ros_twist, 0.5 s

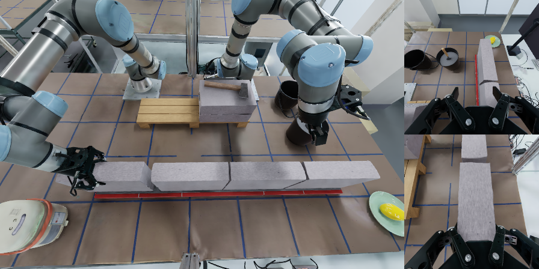R 713 -336 220, -1 34 -94, 100 1 -1, 76. L 623 425 386, 2 51 -86, 100 0 2, 88. Camera 890 13 829, -50 5 -86, 3 100 4

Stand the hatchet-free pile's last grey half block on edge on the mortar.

right_twist: {linear: {x: 0.001, y: 0.021, z: -0.004}, angular: {x: 0.00, y: 0.00, z: 0.00}}
right_gripper: {position: 0.051}
left_twist: {linear: {x: 0.000, y: 0.000, z: 0.000}, angular: {x: 0.00, y: 0.00, z: 0.00}}
left_gripper: {position: 0.089}
